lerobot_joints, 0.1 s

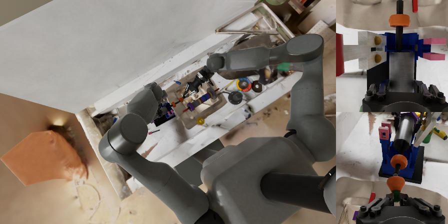R joints 30 47 -99 84 55 5 -44, 446 -55 112, -12 64 -76, 98 18 0, 13. L joints 133 76 -59 -84 -65 27 43, 440 149 109, -16 3 -99, -99 4 16, 48. Camera 264 182 1069, 16 -9 -98, -52 -85 0
{"right_j1.pos": 29.8, "right_j2.pos": 47.4, "right_j3.pos": -99.2, "right_j4.pos": 84.3, "right_j5.pos": 55.3, "right_j6.pos": 4.9, "right_j7.pos": -43.6, "right_grip.pos": 15, "left_j1.pos": 132.7, "left_j2.pos": 76.3, "left_j3.pos": -58.8, "left_j4.pos": -84.2, "left_j5.pos": -65.5, "left_j6.pos": 27.2, "left_j7.pos": 42.6, "left_grip.pos": 54}

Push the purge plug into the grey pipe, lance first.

{"right_j1.pos": 28.9, "right_j2.pos": 48.6, "right_j3.pos": -97.5, "right_j4.pos": 85.9, "right_j5.pos": 55.8, "right_j6.pos": 1.9, "right_j7.pos": -41.4, "right_grip.pos": 0, "left_j1.pos": 132.7, "left_j2.pos": 76.3, "left_j3.pos": -58.8, "left_j4.pos": -84.2, "left_j5.pos": -65.5, "left_j6.pos": 27.2, "left_j7.pos": 42.6, "left_grip.pos": 42}
